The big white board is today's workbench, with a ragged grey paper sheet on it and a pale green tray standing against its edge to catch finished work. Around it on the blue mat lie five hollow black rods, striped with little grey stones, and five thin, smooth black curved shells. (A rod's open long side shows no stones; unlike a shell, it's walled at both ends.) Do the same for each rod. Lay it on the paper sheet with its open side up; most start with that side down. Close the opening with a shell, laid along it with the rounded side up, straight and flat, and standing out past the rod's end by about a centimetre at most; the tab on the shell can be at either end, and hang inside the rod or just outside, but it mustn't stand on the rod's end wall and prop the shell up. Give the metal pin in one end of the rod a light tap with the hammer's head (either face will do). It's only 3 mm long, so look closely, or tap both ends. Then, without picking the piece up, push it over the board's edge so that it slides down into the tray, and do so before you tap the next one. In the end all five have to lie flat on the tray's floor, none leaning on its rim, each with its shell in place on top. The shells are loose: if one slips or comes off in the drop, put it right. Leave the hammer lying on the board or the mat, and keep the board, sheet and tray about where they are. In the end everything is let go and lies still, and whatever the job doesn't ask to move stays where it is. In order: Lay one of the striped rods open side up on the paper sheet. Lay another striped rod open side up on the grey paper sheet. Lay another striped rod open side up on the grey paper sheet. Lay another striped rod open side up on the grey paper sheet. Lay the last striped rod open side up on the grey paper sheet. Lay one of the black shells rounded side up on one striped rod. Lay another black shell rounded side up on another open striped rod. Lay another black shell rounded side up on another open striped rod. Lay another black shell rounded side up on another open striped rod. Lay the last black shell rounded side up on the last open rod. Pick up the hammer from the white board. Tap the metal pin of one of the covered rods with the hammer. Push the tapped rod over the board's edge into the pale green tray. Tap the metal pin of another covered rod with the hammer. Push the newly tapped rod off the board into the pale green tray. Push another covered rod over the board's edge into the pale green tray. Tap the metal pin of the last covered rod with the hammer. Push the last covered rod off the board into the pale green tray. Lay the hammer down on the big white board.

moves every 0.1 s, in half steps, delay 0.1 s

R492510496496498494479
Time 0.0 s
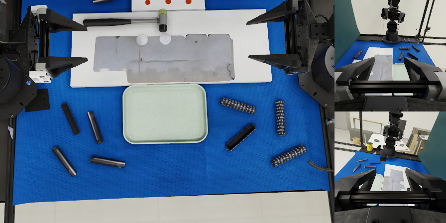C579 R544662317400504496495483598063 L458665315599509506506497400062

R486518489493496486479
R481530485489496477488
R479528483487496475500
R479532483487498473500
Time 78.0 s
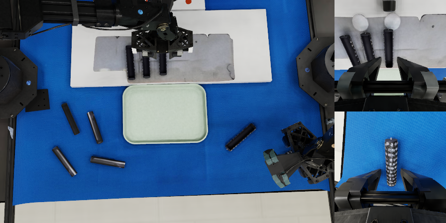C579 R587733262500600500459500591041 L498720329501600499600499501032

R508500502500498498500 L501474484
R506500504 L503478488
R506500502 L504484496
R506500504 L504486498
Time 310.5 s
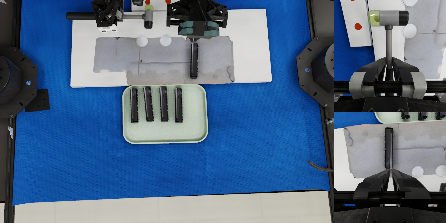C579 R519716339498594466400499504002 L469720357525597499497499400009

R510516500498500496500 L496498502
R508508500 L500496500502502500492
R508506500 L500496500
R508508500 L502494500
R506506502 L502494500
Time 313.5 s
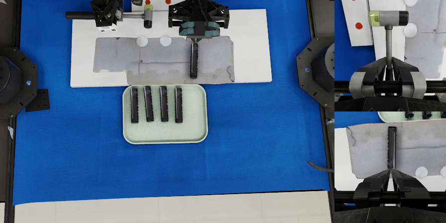C579 R522717339501594465400502504002 L469720357525597499497500400009

R563466491 L567504491496492502492
R565468489 L569502491498492502492
R565472487 L569502491498492500492
R561480489 L565504489498494500492
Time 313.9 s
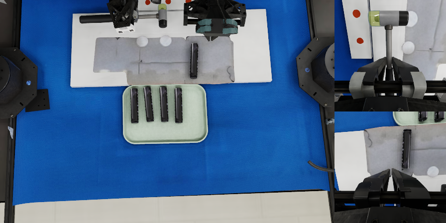C579 R532713338501593464400503504002 L480720356525597499504498400009

R559486491502500502500 L561504491498492500492
R555490489 L557506489500494500492
R555492487 L553508489500494500492
R551496486 L549510488500494500492
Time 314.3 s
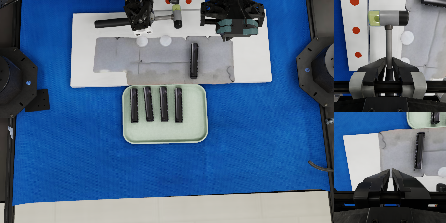C579 R541710336500594465400502504002 L490720355525597499509497400009

R549498486 L547510488
R545504488 L543514490500496498492
R541506488 L541514490
R535508490498502498500 L532516492
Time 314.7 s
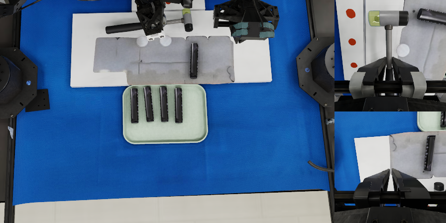C579 R549709334500594465400501504002 L497722353525597499512496401009

R531510485 L528516491
R527514489 L520518493
R523514489 L516520493500500498492
R518516493 L510516494
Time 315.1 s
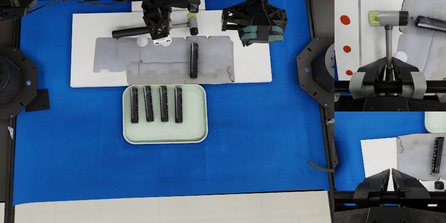C579 R553710333500594465400502505002 L500725351525597499512496401009

R512516493 L504516494500502500492
R510518494498500498500 L498518492
R506514496498502498500 L496518492498502502492
R506512496 L494514494
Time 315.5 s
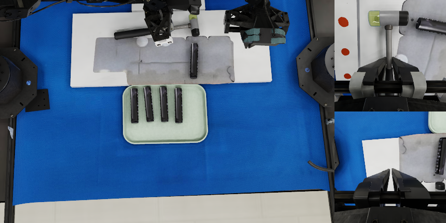C579 R555712332500594465400501505002 L501727351526597500512496401009

R506510496 L494512494
R504502498498500498500 L496506498
R500498498500498500500 L498502500
L496502502
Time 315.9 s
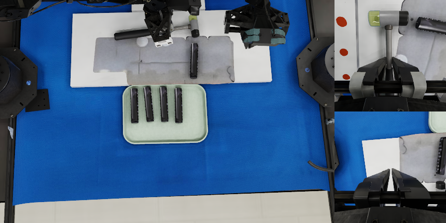C579 R555713332500593464400502505002 L501728351526597499512496401009

hold
hold
hold
hold
hold
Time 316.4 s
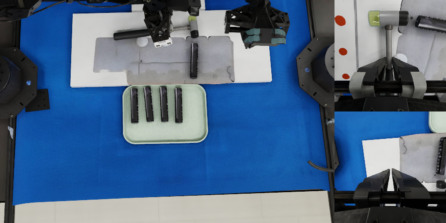C579 R555713332500593465400501505002 L501728351525597499512496401009

hold
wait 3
L504498494502508498492
L507496488506518498492
L509492480508530496492
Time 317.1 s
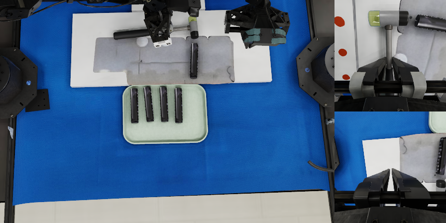C579 R555713332500594465400501505002 L501728351525597499509496400009

L509494474508538498492
L507494478506528498492
L505496482504514500492
L504486504500490498492
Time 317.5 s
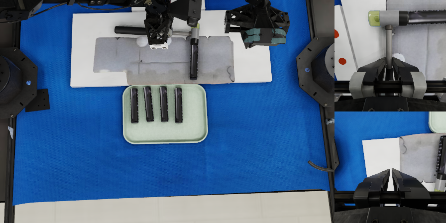C579 R555712332500594465400501505002 L502728349525597498491500400009

L501480520496476498492
R486500503500500498500 L502462534496476496492
R472498507498500496500 L504450548498482496492
R453496510 L480448547502496498492
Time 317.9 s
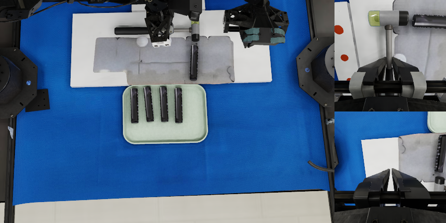C579 R555712332499594465400501504002 L502727350525597498499498400009

R441496513 L458450534502508500492
R435496513500500500500 L443460521502510498492
R437496513 L433474511502508500492
R441498511 L432484507
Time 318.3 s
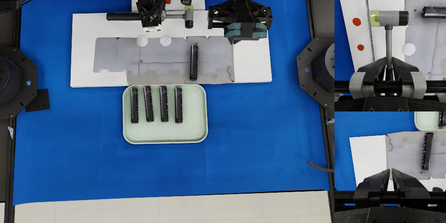C579 R544711335501593464400502503002 L496720358526597499498500400009

R443500509 L434488503
R448502507 L436494499
R450502508502502500500 L438498495
R452504502 L442500493
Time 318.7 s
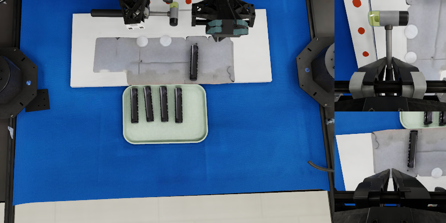C579 R534711337500593465400502503002 L485718358526597499496500400009

R454504502500504500500 L444500493500500500492
R458506500 L450502494
R462506500 L452502492
R466508502500502502500 L454506490
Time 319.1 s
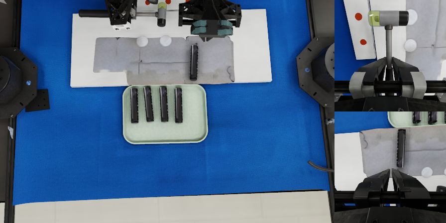C579 R526712337500594465400502504002 L477718358526597499495501400009

R466512502 L460504492
R476506501 L472504495
R482506499 L474506493
R484508499500504504500 L472506491
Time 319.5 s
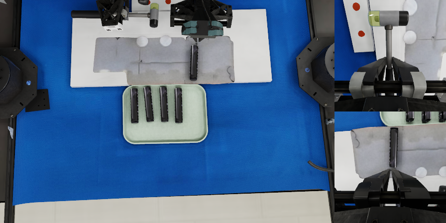C579 R522714338500594465400501504002 L473718357526596500496501400009

R488506501 L476506493
R494508500500502502500 L478506495
R502512496 L482506495
R504512496500500498500 L482506491
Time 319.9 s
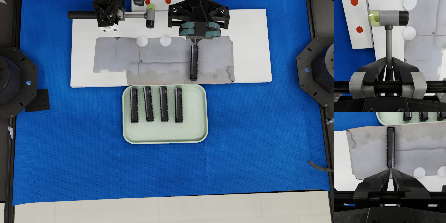C579 R520716338499594465400500505002 L470719357526596500496501400009

R506514494 L482508493
R506510496 L486506495
R506506496 L488506495
R504502500 L492502494498500504492
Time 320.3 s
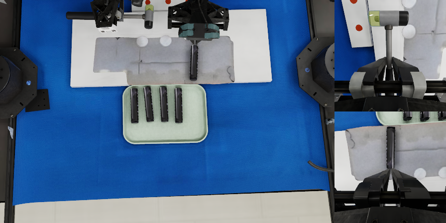C579 R520717337499594465400501504002 L469719357527596500496501400009

R504496504 L496500492
R504496504 L496500492
R502496504 L500500494
R500498504 L498502496
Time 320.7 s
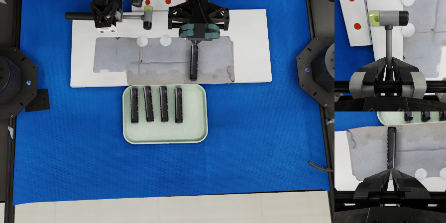C579 R521717337500594465400502504002 L469719356525597499495500400009

R500498504
R498496504
R500496504 L498502496
R500498506 L498502496
R500498504
L500500496
R500498504
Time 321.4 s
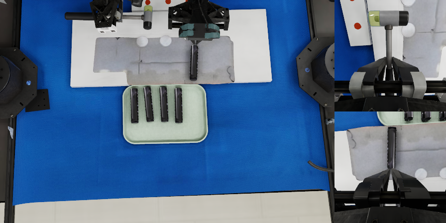C579 R521717337500594465400502504002 L468719356525597499496500400009

R500498506 L500500494
R500498504
R500498504
R500498504
R500498506
R500498504
R500498504
R500496506
R500498504
R500498504
R500498504
R502498506
R502498504
R500498504
R500498504
R501516512
R503532520500504500500
R505546526
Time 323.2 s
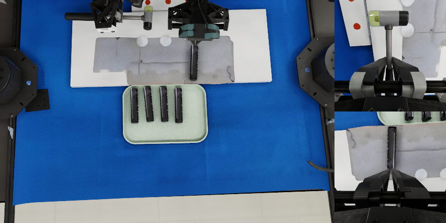C579 R520718338500594465400501503002 L469719356525597499496500400009

R507552530500506500500
R506544502
R505536472
R500514450
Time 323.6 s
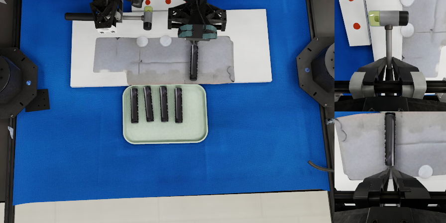C579 R520725341499594465400501505002 L468719356525597499496500400009

R497502436500502500500
R499496436
R499492440
R501492448
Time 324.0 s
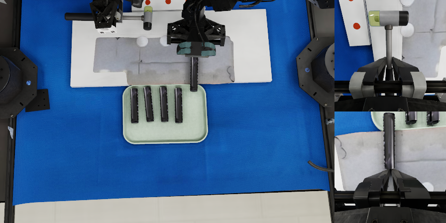C579 R520728332500594465400502505002 L468719356525597499496500400009

R502492456
R502492460
R502492462
R500492460
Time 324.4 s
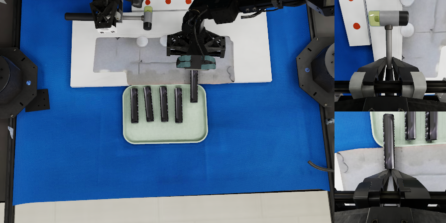C579 R519728323500594466400501505002 L468719356525597499496500400009

R500492460
R500490460
R500490460
R502490462
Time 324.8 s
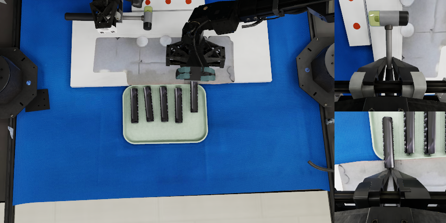C579 R519728316500594466400502505002 L468719356525597499496500400009

R504490466
R503490470
R503492474
R503492478 L520506501500498500492
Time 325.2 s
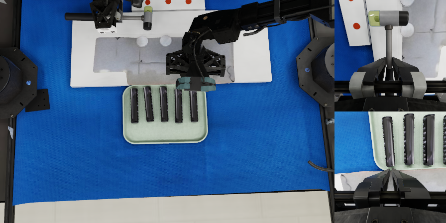C579 R519727310500594466400501505002 L468719356525597499496500400009

R501490480 L540510502500492500492
R503492488 L554510503500490498492
R502492494 L560508505500490496492
R500476506 L550514506502492496492
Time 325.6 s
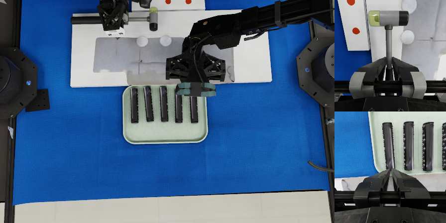C579 R519727307500594466400501505002 L472721355524597499500499400009

R495460516502502504500 L540520508502494496492
R496450506512500503500 L522528501500498498492
R496452498522500499500 L508532498500502500492
R498466490518498501500 L504522500
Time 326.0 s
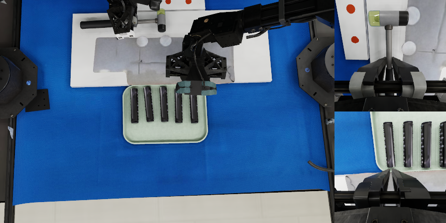C579 R519723308501595470400502505002 L478725355525597500504499400009

R497466486522498503500 L502520498
R494466494526502503500 L500522498
R494466496524500505500 L500520496
R494468496520500507500 L500518498
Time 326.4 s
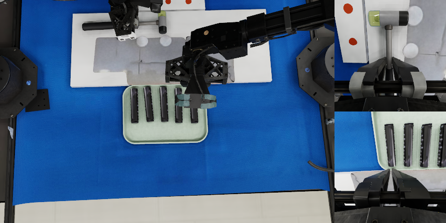C579 R519720307502598481400503505002 L478728356525597500504499400009

R492470498518502507500 L498518498
R492474500514502507500 L500514498
R494480500508500506500 L498512498
R494484502502502506500 L498510498
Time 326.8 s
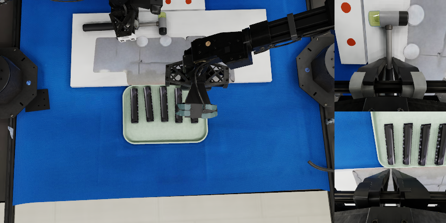C579 R519717305501600493400502504002 L478730355526597500504499400009

R496490502 L500504500500500500492
R500494502500502502500 L500502504
R502496504 L502498506500498500492
R502496504 L502498504
R502496504 L502500506
R502496504 L502498506
R502496504 L502500504
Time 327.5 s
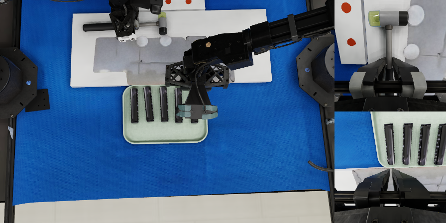C579 R519717305501600493400501504002 L478730355526597500504499400009

R502496504 L502500504
R500496504 L502498506
R502496504 L502500504
R500496502 L502500504
R502496504 L502500504
R500496504 L502498504
R502496504 L502498504
R502496504 L502500504
R500494504 L502500504
R500494504 L502498506
R502496504 L502500504
R500496504 L502498504
R500494504 L502498504
R502496504 L502498504
R502496504 L504498504
R500496504 L502498504
R502496504 L502498504
R502496504 L504498504
R500496504 L502498506
R502496504 L502498504
R500496504 L502500504
R515486515500500500540 L502498504500500500534
R531478526500500498540 L502500506500500500534
R548466536500500500526 L502500506500500500526
R558462547500502500507 L502500506500498498507
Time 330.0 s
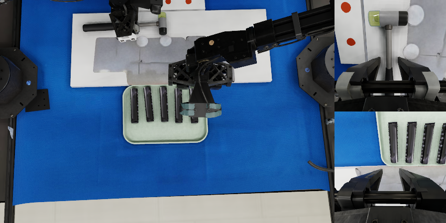C579 R522715307502600493400503503038 L478730355526597500505499400038

R562462547 L502480506
R564468543 L502458506
R564474539 L482440501
R562478535 L468430498502498498500
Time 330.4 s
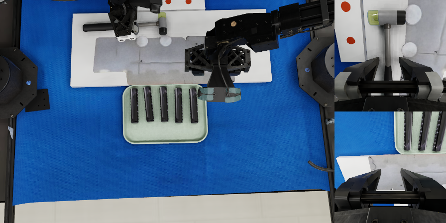C579 R532709314502600493400503503042 L478727355525597499504498400041

R561484531 L452436494502500500500
R559488531 L444444493
R557492527 L444452491
R553496525 L444456489
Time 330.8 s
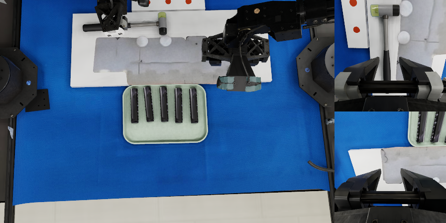C579 R541706318502600493400502503042 L471715353526597500504499400041

R547502522 L442466489
R543504520502504500500 L442472489500500504500
R539508516 L447478487
R537510512498504500500 L449482488
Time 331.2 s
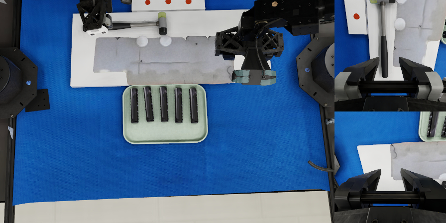C579 R548705321502600493400502503042 L463709351526597500505499400041

R532514510 L451486486
R528516509 L453492486498500502500
R522522507500502496500 L457498488
R518528507 L459502486
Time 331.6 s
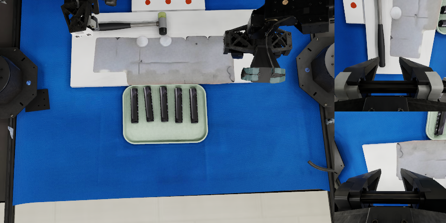C579 R553706322501600492400501504042 L454705347526597500504499400041

R512522507 L463506488
R510516504 L466510490
R506506504 L472518493
R504500506500502500500 L478520495
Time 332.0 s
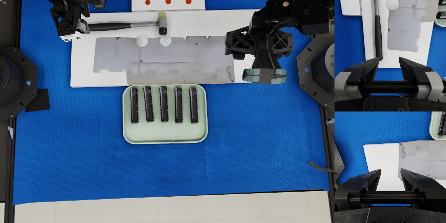C579 R555708322501600493400502504042 L449705345526597500504499400041

R502500506 L484526497
R502500506 L488526499496500504500
R502502504 L492526500
R502502504 L492522502
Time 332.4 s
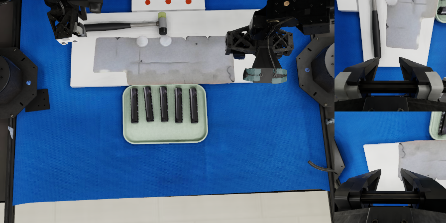C579 R555708322501600493400501504042 L447707344526597500504499400041

R502504504 L494516502
R502504504 L496512502
R502504504 L498506502
R502502504 L498500500500500502500
R500502504 L502496500
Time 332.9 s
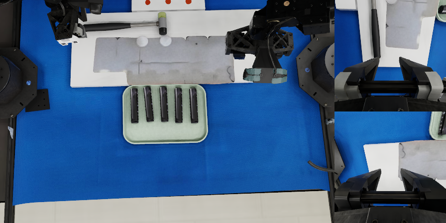C579 R555708322501600493400501504042 L447708344525597499504498400041

R502504504
R502504504
R502504504
R502502504 L502502502
R502504504
R502504504 L504500502
R502504504 L504500502
R502504504 L504500502
R502502504 L504500502
R502502504 L504500502
R500502504 L504500502
R502502504
R502504504 L504500502
R502502504 L504500502
R502504504
R502504504
R502504504
